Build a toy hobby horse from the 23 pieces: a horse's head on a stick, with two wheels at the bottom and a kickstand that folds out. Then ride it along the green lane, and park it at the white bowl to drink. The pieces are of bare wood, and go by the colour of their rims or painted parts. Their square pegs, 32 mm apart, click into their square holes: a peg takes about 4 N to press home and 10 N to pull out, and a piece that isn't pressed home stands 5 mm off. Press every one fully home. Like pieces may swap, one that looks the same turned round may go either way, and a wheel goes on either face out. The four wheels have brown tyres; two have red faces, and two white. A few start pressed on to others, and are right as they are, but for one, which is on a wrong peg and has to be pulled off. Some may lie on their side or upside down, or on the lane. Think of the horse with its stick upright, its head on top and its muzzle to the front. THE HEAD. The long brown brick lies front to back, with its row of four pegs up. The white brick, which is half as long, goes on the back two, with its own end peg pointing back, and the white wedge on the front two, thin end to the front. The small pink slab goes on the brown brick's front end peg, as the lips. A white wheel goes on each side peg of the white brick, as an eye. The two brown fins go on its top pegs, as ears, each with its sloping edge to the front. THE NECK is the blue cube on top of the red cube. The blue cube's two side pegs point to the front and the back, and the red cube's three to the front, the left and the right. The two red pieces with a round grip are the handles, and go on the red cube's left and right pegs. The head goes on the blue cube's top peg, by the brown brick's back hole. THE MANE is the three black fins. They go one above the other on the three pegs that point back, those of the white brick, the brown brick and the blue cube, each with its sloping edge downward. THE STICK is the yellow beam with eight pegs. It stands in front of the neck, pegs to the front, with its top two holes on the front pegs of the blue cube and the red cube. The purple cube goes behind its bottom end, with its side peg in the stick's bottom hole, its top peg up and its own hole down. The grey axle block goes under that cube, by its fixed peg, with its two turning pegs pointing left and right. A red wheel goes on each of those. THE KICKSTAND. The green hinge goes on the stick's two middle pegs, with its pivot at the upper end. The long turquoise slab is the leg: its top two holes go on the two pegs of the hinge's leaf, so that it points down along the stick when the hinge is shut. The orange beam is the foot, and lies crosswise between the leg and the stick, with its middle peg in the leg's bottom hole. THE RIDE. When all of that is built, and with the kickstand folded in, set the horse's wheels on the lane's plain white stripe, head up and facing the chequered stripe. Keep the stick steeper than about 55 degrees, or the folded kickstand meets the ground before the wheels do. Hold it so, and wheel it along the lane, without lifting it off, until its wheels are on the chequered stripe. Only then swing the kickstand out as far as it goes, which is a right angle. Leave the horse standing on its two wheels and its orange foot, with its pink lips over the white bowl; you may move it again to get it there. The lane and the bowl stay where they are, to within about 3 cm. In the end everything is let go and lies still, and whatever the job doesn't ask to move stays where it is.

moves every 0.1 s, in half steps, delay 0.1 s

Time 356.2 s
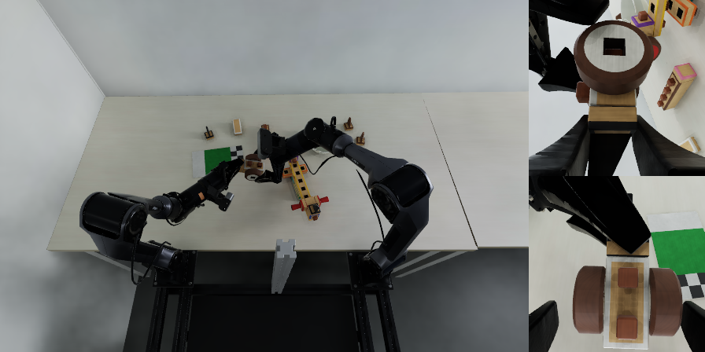C560 R496684364430571500498498600090 L481686366569518570472596504031

R570390585522540507500
R577392598522546507500
R589420608515554504484
R597442620510560500484
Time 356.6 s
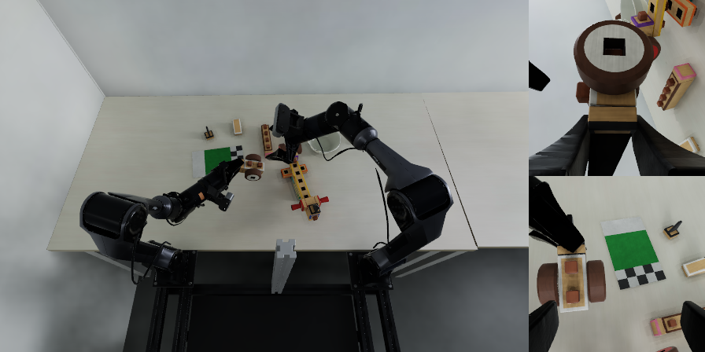C560 R507668378431568523519487597082 L481686366569518570472596503031

R608476624502562499492
R612500627496562498500
R617526623492562499500
R621538618490562500500
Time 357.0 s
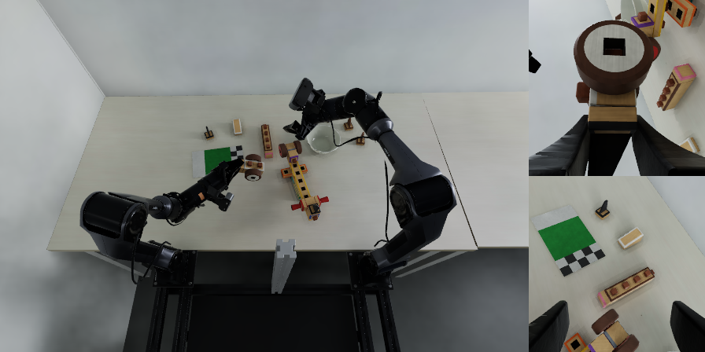C560 R522665395441570541546486588075 L481686366569518570472596503031

R628540611491560501500
R632538607493560500500
R638538601494558502500
R639542595494558502500
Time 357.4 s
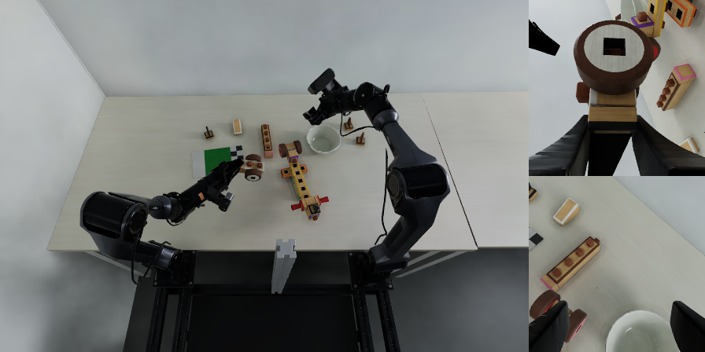C560 R544674413460574554574491567075 L481686366569518570472596503031

R636556588491554501500
R631568581491552501500
R624586571488546501500
R617598564487544502500
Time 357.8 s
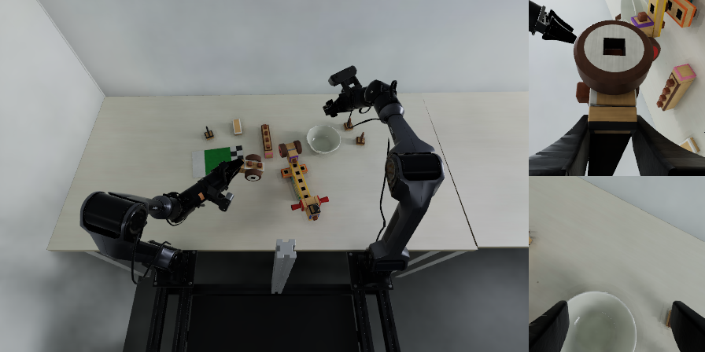C560 R565686425475578557589496545075 L481686366569518570472596503031

R609606553487538502500
R601608546486536500500
R587600536488530501500
R577588529490526500500
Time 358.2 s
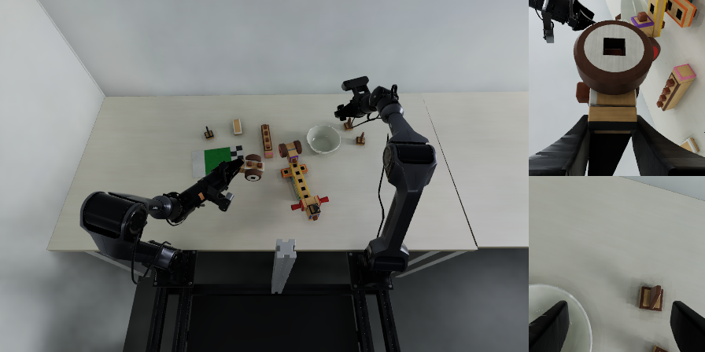C560 R578703431484584552596500529075 L481686366569518570472596503031

R561568520494520499500
R549550517497516500500
R532524514500512500500
R522506514503508500500
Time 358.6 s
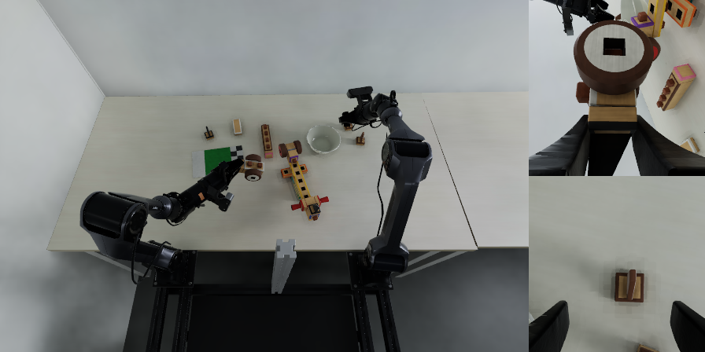C560 R586717432489587547598502520075 L481686366569518570472596503031

R516496513504506499500
R513496511504504499500
R513496508504504499500
R513498508504504499500
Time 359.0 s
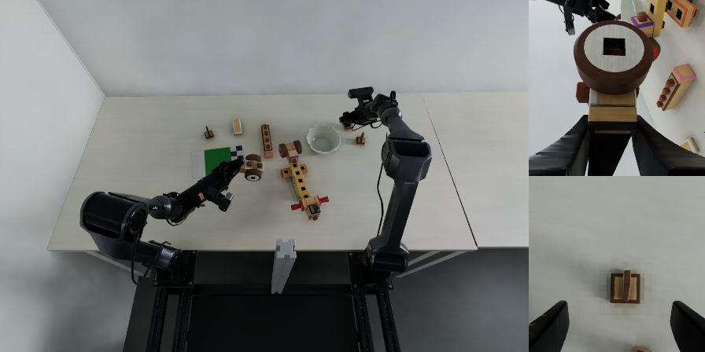C560 R587716433489587548598502519075 L481686366569518570472596503031

R513498508
R508498504
R504500502
hold
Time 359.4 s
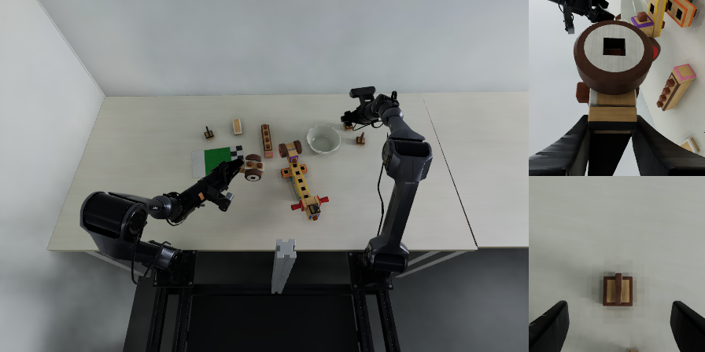C560 R588716434490586549598501518075 L481686366569518570472596503031

hold
hold
hold
R495514506496500498460
R489530513495500496460
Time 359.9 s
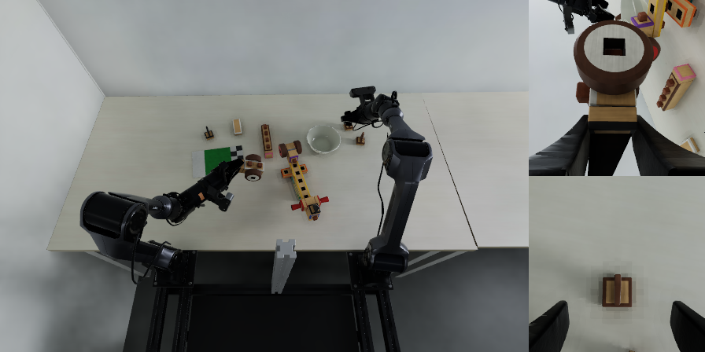C560 R588716434490586550598501517059 L481686366569518570472596503031

R487542519496500498468
R486548522497498500487
R485542523
R486536522
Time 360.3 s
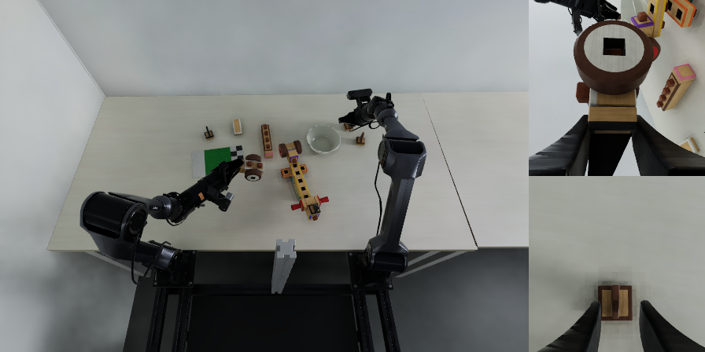C560 R588723437492587548599500517027 L481686366569518570472596503031

R490524517
R490516514
R490506510
R489500505
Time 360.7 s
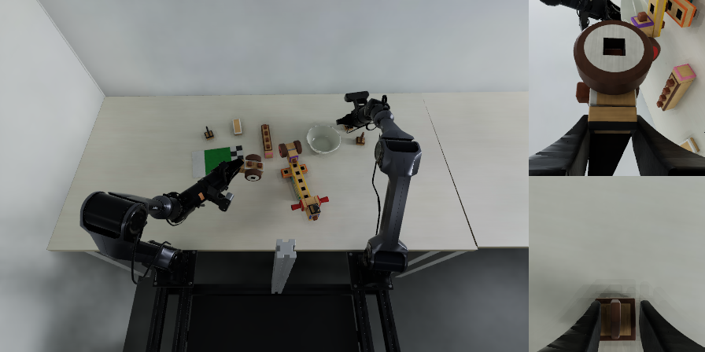C560 R588728440492588548599500517027 L481686366569518570472596503031

R490498503
R490496503
R490496503
R491498501
R493498500
R496498501
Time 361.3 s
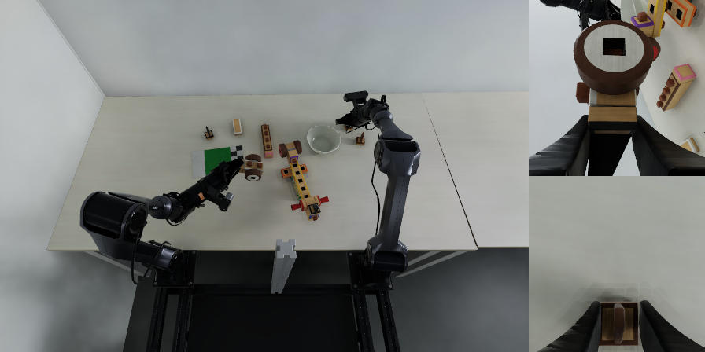C560 R587728440491587548598500518027 L481686366569518570472596503031

hold
hold
hold
R500500500500500500473
R500500500500500500473
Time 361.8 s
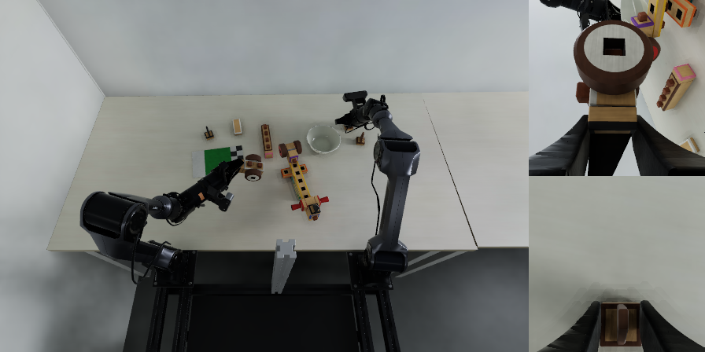C560 R586728440491587548598500518012 L481686366569518570472596503031

R500500500500500500488
hold
R500500500500500500495
R500500500500500500495
R502486499
R502472499
R502438499 L503494500503502500490
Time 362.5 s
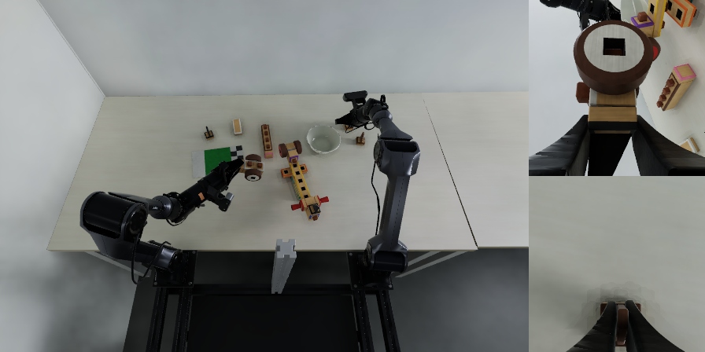C560 R586728440491587548598500518005 L481686366569518570472596503031

R499408498503500500495 L504488499504504499490
R482376496510496500496 L518456494515516507490
R465362493516492501495 L531426488525530514490
R426380479515480504495 L525436490523532525490
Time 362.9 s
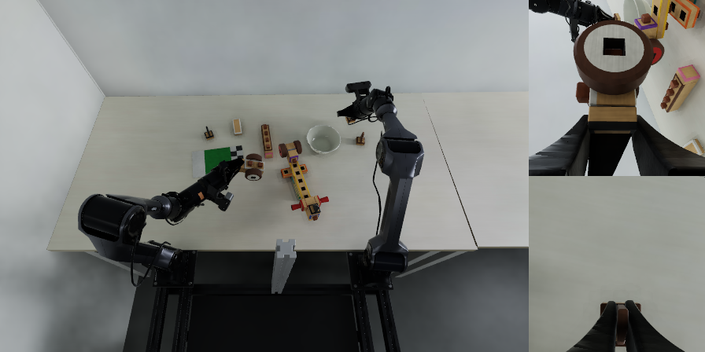C560 R585710441491585552598499519005 L483681365573515566471595510031

R390408463509468506495 L513468494514528534490
R360440445501460509496 L502496499506516533490
R350456434498456511496 L494506502504508527490
R351460424498454511496 L492504506504504519490
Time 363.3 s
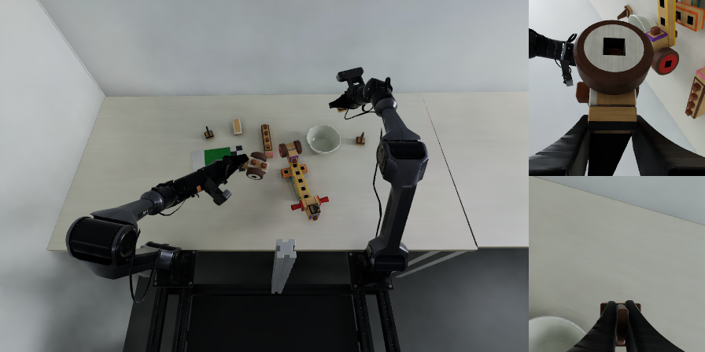C560 R568697437479581555594501534005 L485677364579522557461590520031

R353458418501454512495 L492500506505502514490
R360456410503454510495 L493496507504500509490
R363456404504454512496 L495494506503500508490
R367458396502452513496 L494498509503500508490
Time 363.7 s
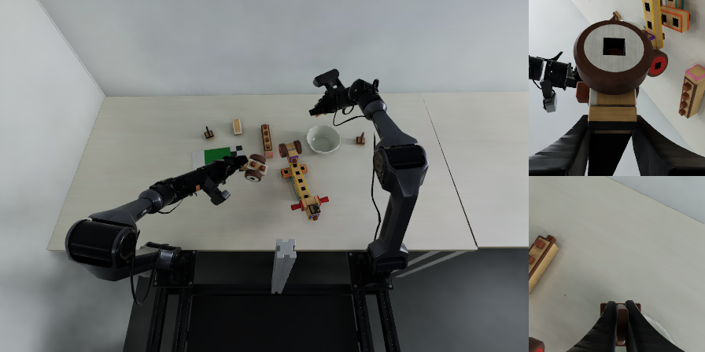C560 R544689424461578548582506557005 L484679364579527556456587520031

R372462389502452513496 L494502509502498506490
R377466382500452514496 L494508509500498507490
R382470375500452514496 L494512509497498507490
R389474368502452516495 L496522508495498506490
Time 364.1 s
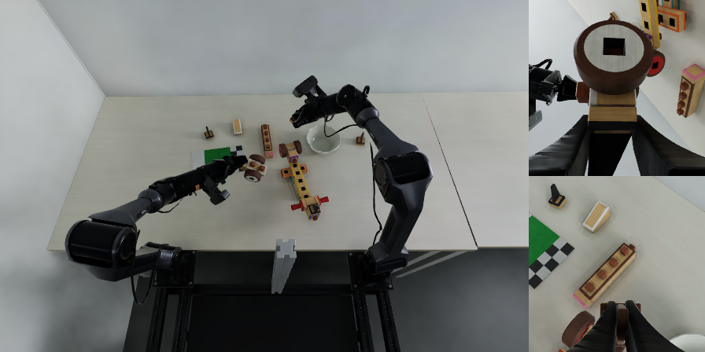C560 R521681405442573536561510579005 L484679364578529555454587520031

R393476363500452517495 L496528508493498507490
R401480357500452517495 L496532508490498507490
R407482352498452518496 L493536507490498507490
R417486353498454518496 L493540505487498506490
